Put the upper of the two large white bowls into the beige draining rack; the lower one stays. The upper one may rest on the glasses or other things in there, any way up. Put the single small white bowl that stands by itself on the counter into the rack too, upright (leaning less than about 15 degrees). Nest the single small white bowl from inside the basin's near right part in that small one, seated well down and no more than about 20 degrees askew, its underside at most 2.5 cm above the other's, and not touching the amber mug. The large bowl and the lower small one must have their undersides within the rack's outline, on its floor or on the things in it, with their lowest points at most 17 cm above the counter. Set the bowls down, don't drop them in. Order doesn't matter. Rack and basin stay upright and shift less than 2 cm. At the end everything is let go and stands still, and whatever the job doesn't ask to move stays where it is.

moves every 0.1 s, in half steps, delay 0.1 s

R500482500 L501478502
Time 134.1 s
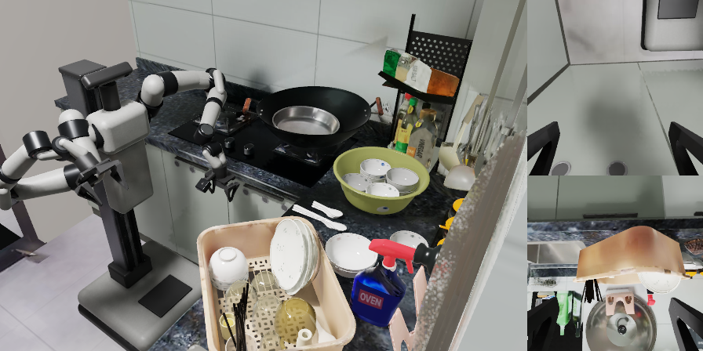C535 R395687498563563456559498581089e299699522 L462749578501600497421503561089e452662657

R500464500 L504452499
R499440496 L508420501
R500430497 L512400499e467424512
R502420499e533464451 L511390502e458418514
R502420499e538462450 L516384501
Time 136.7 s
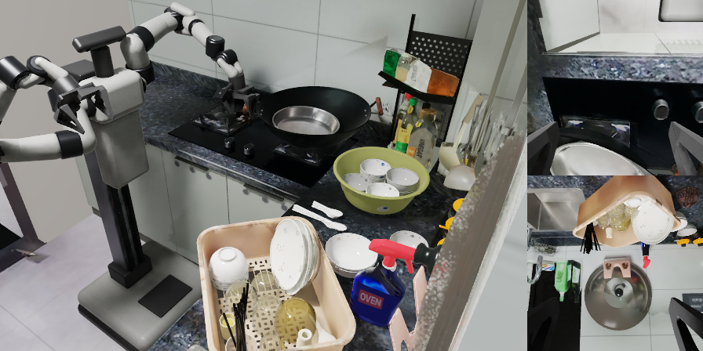C535 R396630498564563456558498581089e308654509 L483673600512599490421516559089e421608675

R498498497
hold
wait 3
B505499501
B510498501
B515497501
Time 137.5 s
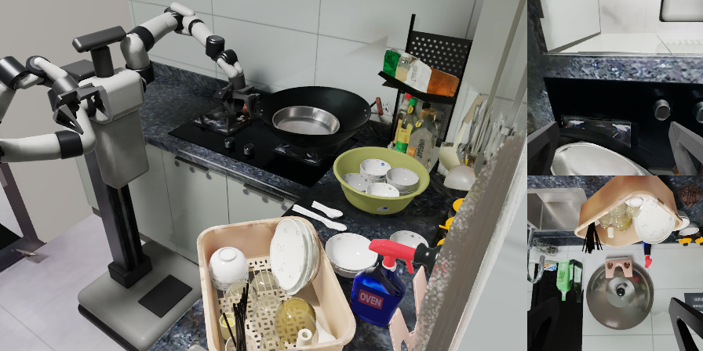C535 R396630497564563456559498581089e309655508 L484673600513599489421517559089e422608674

B518496500
B519495500
B518494501
B518494501
B518494500
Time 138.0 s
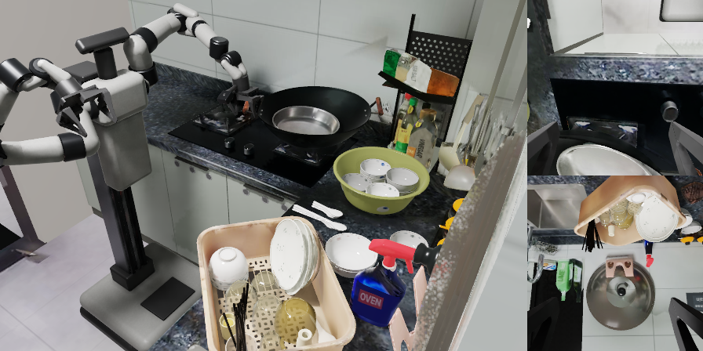C535 R400630493564563456559498581089e312655505 L488673596513599490421517559089e425608670

B518495500
B519495501
B519495500
B519495500
B519495501
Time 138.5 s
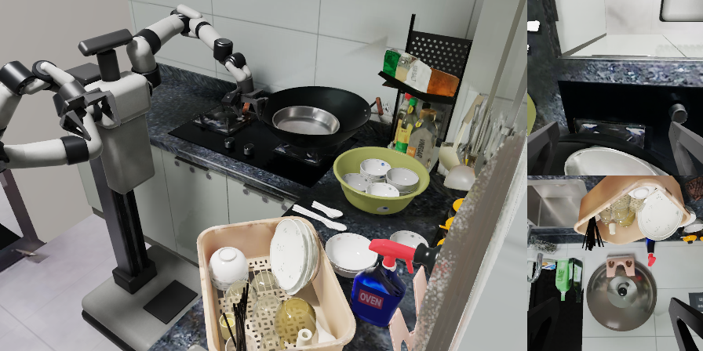C535 R404630488564563456559498581089e316655500 L492673591513599490421517559089e429608666

B518495501
B518495501
B518494500
B519494500
B519494501
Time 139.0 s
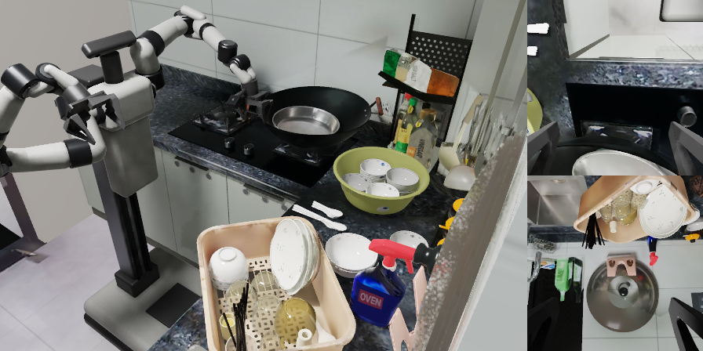C535 R408630484564563456558498581089e320655495 L496673587513599490421517559089e433608661

B519495500
B519495500
B518495501
B518495501
B518495500
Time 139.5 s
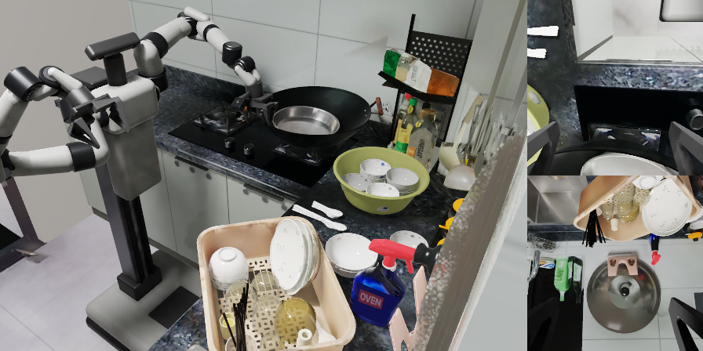C535 R412630479564563456558498581089e324655490 L500673582513599490421517559089e437608656

B519495500
B519495500
B519494501
B519494501
B518494500
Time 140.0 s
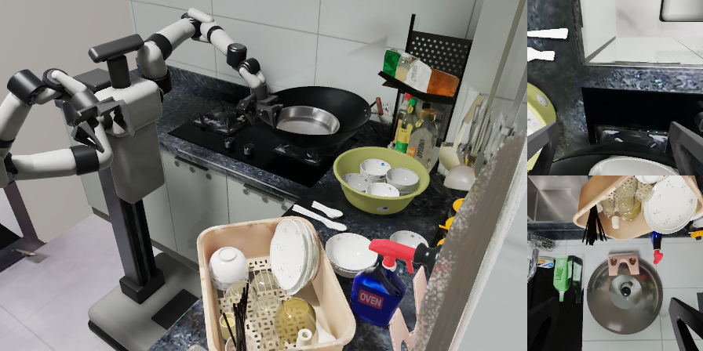C535 R416630474564563456558498581089e328655486 L504673577513599490421517559089e441608652

B518495500
B518495501
B519495501
B519495500
B519495500
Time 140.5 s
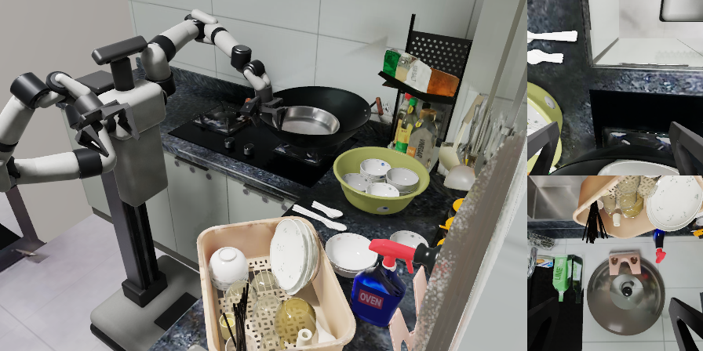C535 R420630470564563456558498581089e332655481 L508673573513599490421517558089e444608647

B519495501
B518495501
B518494501
B518494500
B519494500
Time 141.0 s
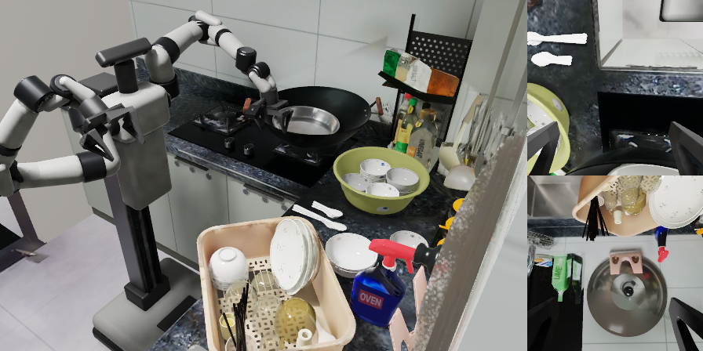C535 R424630465564563456558498581089e336655476 L511673568513599490421517558089e448608642

B519495501
B519495501
B519495500
B518495500
B518495500
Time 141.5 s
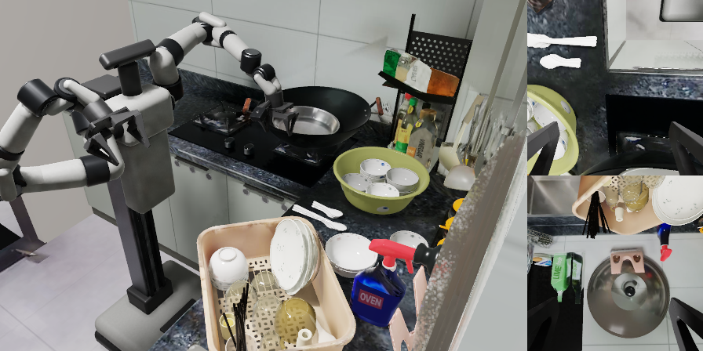C535 R428630460564563456558498581089e340655471 L516673563513599490420517558089e452608638

B518495501
B518494501
B519494500
B519494500
B519495501
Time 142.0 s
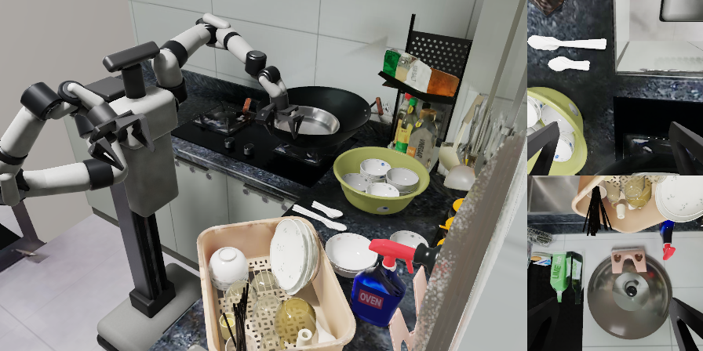C535 R432630456564563456558498581089e344655467 L519673559513599490420517558089e456608633

B519495501
B518495500
B518495500
B518495501
B518495501
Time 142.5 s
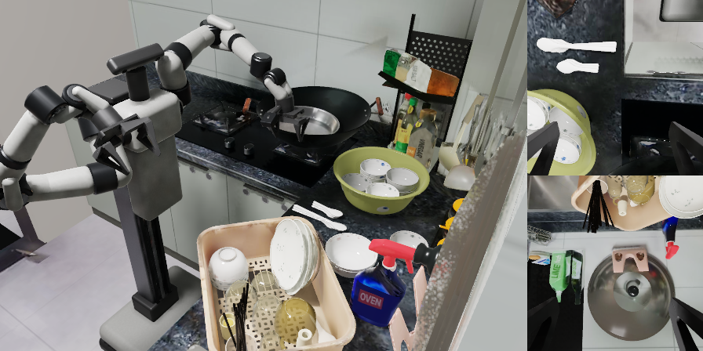C535 R436630451564563456558498581089e348655462 L523673554513599490420517558089e460608628

B519495500
B519494500
B519494501
B519494501
B518495501
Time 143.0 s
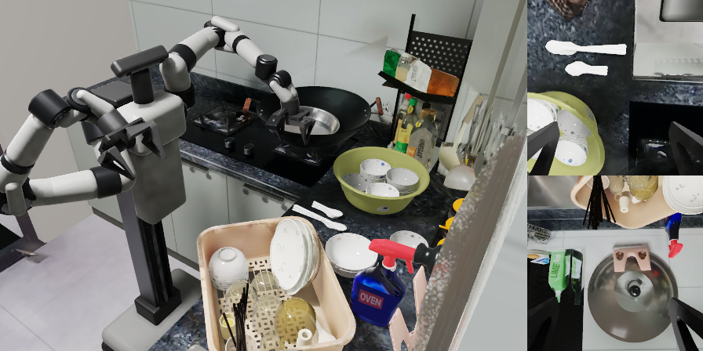C535 R440630446564563456558498581089e352655457 L527673550513599490420517558089e464608624

B518495501
B518495500
B519495500
B519495500
B519495500
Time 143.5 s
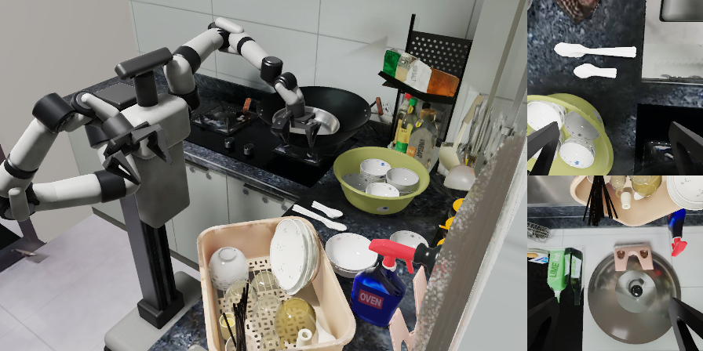C535 R444630442564563456558498581089e356655453 L531673545513599490420517558089e468608619

B519494501
B518494501
B518494500
B518495500
B519495501
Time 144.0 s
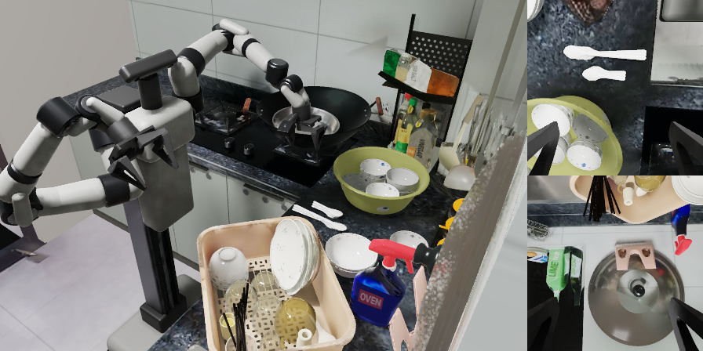C535 R448630437564563456558498581089e360655448 L535673540513599490420517558089e472608615

B519495501
B519495500
B519495500
B518495501
B518494501
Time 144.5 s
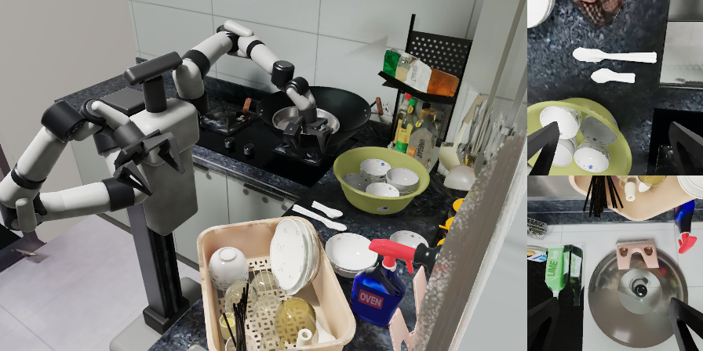C535 R452630432564563456558498581089e365655443 L539673536513599490420517558089e476608610

B518494500
B519494500
B519495501
B519495501
B519495500
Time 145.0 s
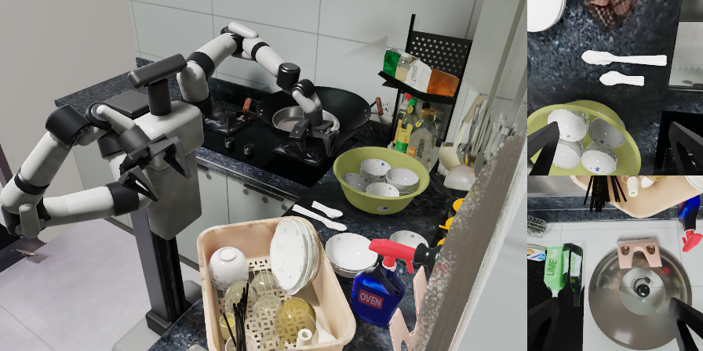C535 R456630428564563456558498582089e368655439 L543673531513599490420517558089e480608605

B518495500
B518495501
B518495501
B514496500
B509497500
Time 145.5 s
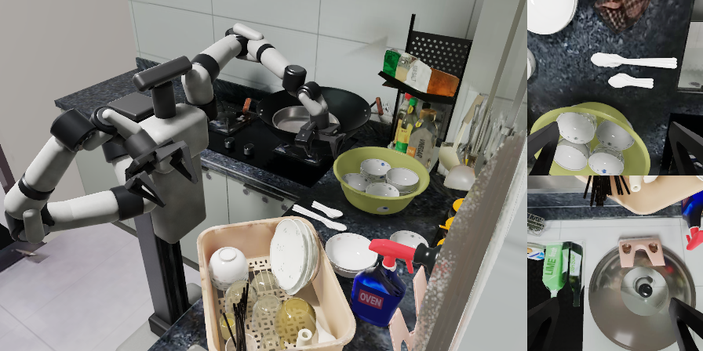C535 R460630423564563456558498582089e372655435 L547673527513599490420517558089e483608601

B505498500
hold
hold
hold
hold
L506508491499508498460
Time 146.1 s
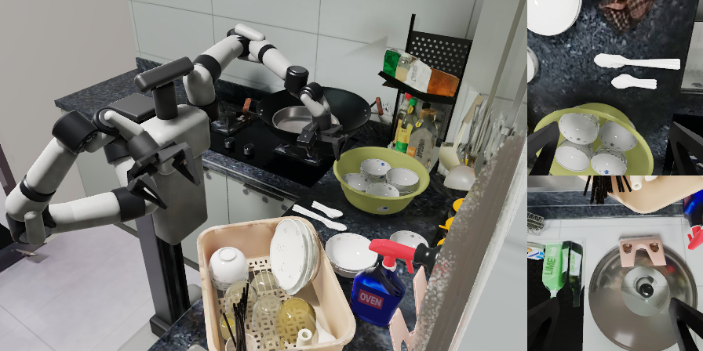C535 R461630423564563456558498582089e373655433 L548673526513599490420517558089e485608600

L510516483496516498460
L519530474496528498460
L525538467493536497472
L528548457490542497487
L531550453492546496500
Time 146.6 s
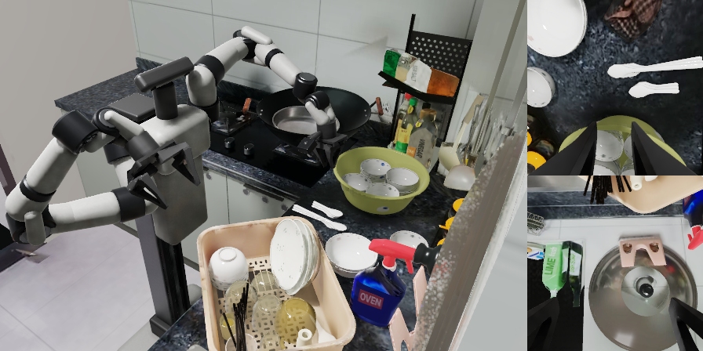C535 R461630423564563456558498582089e373655433 L553681519512597481439522576024e492610597

L531552451492550496500
L531550448490550497500
L531552451490548497500
L530554449490548497500
L525554450490550497500
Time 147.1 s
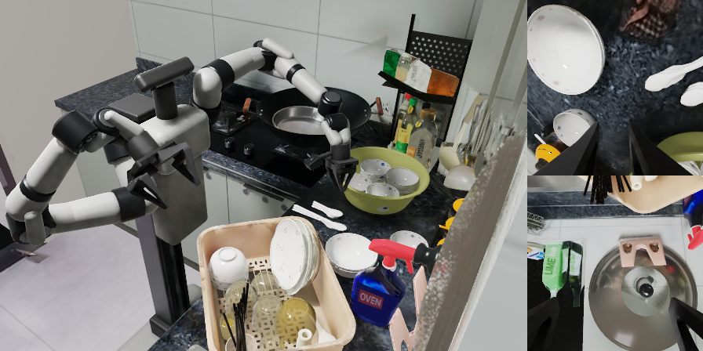C535 R461630423564563456558498582089e373655433 L562694508505595469479531593024e506618589

L522556452490550497500
L515562459493536500500
L510566463496520501500
L502556472497510500500
L499544478
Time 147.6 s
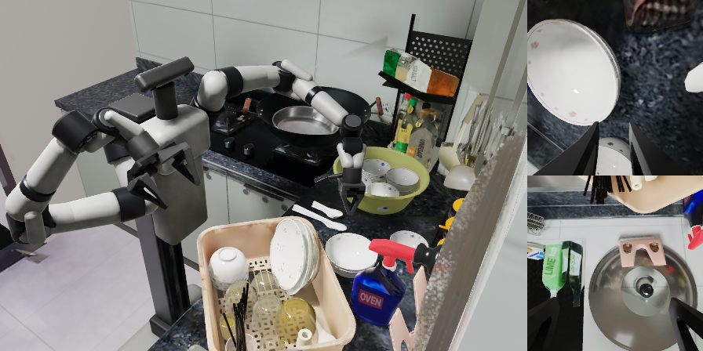C535 R461630423564563456558498582089e373655433 L565710499497593464506536593024e518630580

L503520490
L505504496
L508494497
L508492497
L508492497
L508492497
L506494498
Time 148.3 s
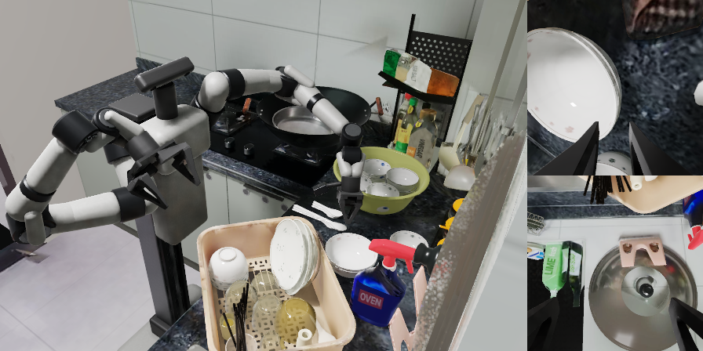C535 R461630423564563456558498582089e373655433 L565713498497593464506536593024e520633578

L503496498
L502496499
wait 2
L501518492
L501538484
L496548484
L492546486
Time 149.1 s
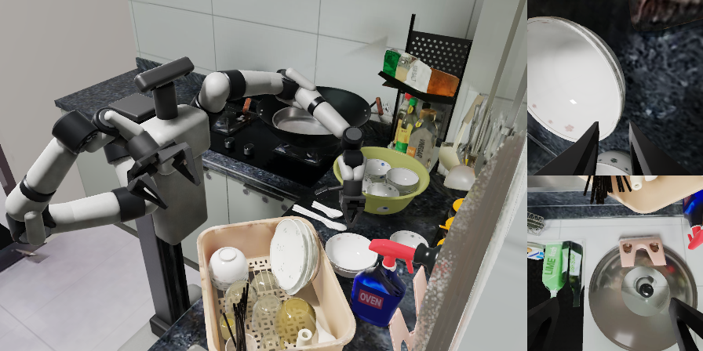C535 R461630423564563456558498582089e373655433 L566718495498593463506537593024e521636576

L497534492
L498524494
L499512496501500502476
L499504498501500502476
L498500501501500502491
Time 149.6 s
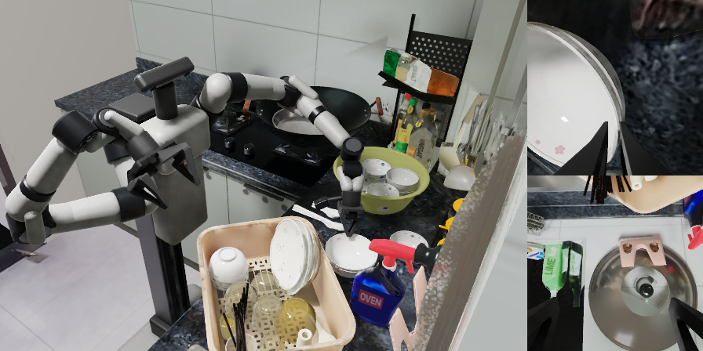C535 R461630423564563456558498582089e373655433 L567723494498593464506536593002e522640574

L496500501
L496500501
L497500502
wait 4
L500484503
L498468501
L498440501
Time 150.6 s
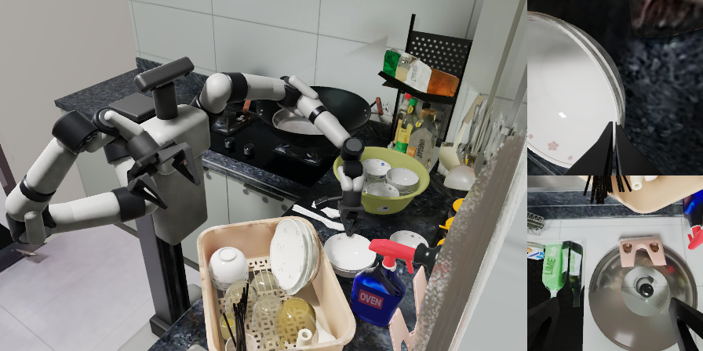C535 R461630423564563456558498582089e373655433 L566723494497594465505535593002e522639574

L502414499
L508382497495500496499
L508368501494500495499
L507358510494500495499
L507354517495500496499
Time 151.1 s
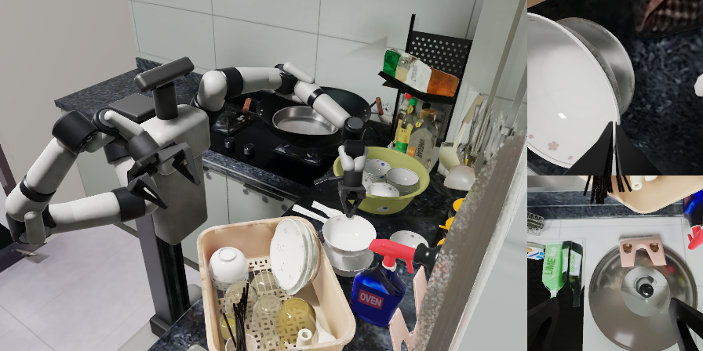C535 R461630423564563456558498582089e373655433 L565701497495594466505534594002e518628579

L501350514494502495499
L493350510494502495499
L462366488494504495499
L437380467494504495499
L411416445492506496499
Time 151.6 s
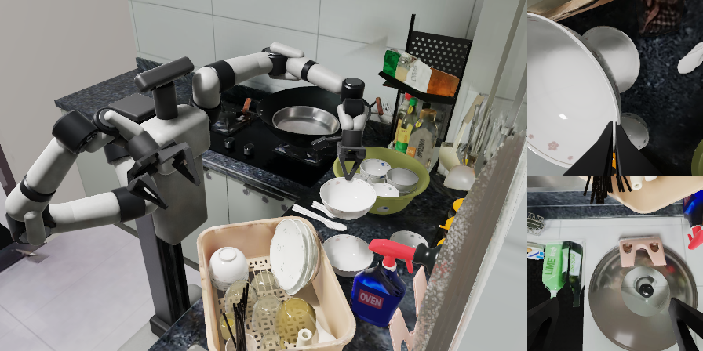C535 R461630423564563456558498582089e373655433 L557671499495594466508535594002e511616584

L404442436494508495499
L401468428493508497499
L399482425493508497499
L402492418492510496499
L401498414492510496499
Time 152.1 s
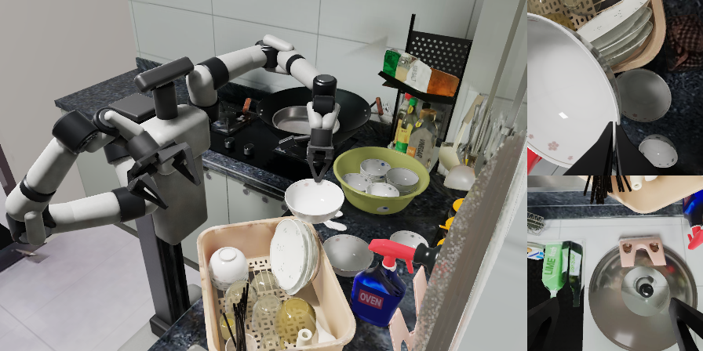C535 R461630423564563456558498582089e373655433 L532667482494593465515536592002e508612582

L409516415493508497499
L414528414493506497499
L423544413493506497499
L425554413493508497499
L434562419494506499499
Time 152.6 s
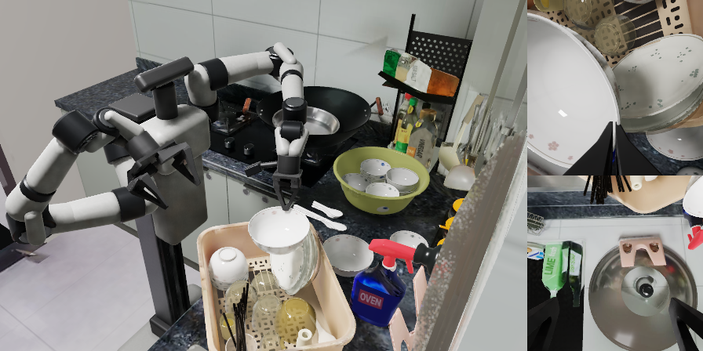C535 R461630423564563456558498582089e373655433 L514677465495593464519536591002e515615572

L439562426494506499499
L453554435493504500499
L469546446493502500499
L484534460494500499499
L493526470
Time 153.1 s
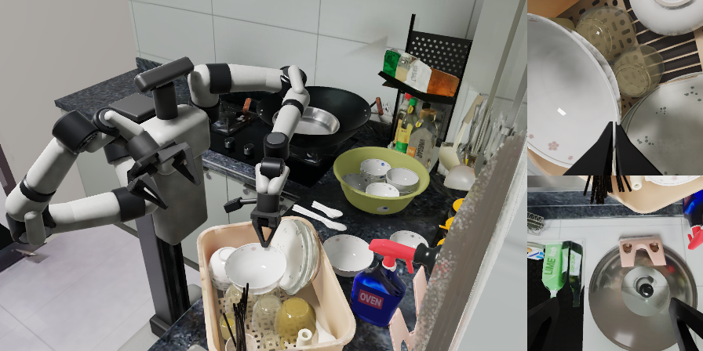C535 R461630423564563456558498582089e373655433 L501696451493593465522536591002e523625556

L496506478494500499499
L501494484494500499499
L503488488493500497499
L505488489493500497499
L502488489494500499499
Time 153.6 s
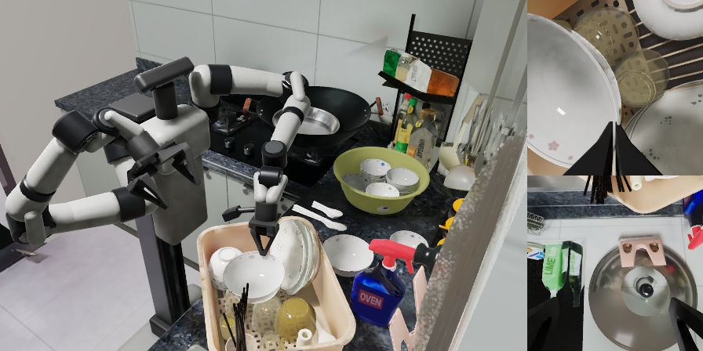C535 R461630423564563456558498582089e373655433 L501698449493593465523536590002e523628553

L503488490
L501490492
L503490493
L504492495
L502492496
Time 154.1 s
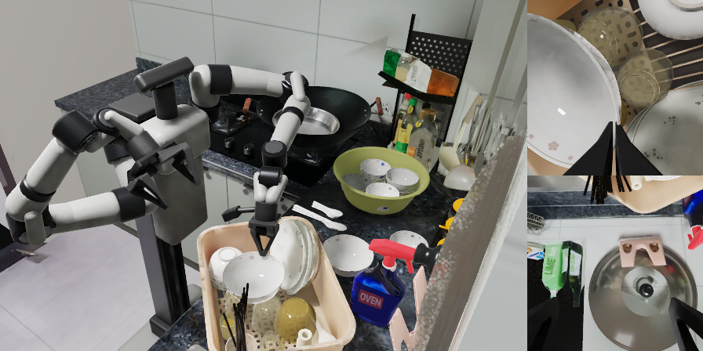C535 R461630423564563456558498582089e373655433 L501697448493593463523538590002e523628552

L500494497
L502496499
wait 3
L506510495499500506499
L515524489499500513499
L511532492501500512499
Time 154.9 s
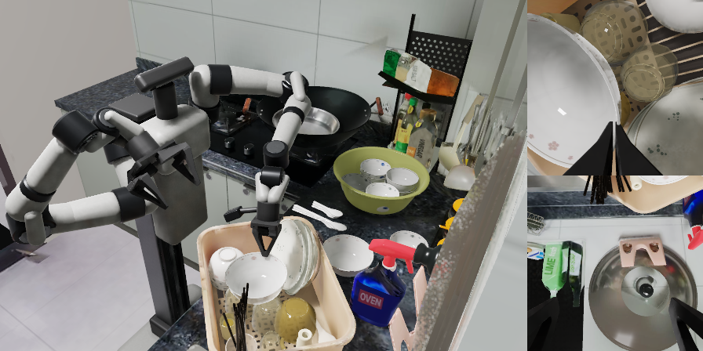C535 R461630422564563456558498582089e373655433 L504698446492592461521540589002e524629552

L500536500502502506499
L488526501
L488520501
L492514503
L494510505
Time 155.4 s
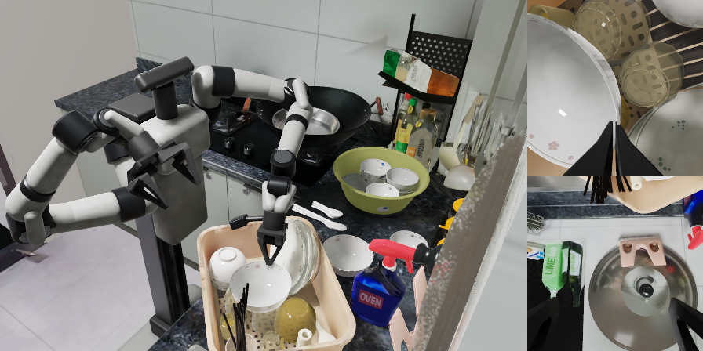C535 R461630422564563456558498582089e373655433 L504703446490592461520540589002e525632551

L494506505
L494506505
L495504504
L497502502
hold
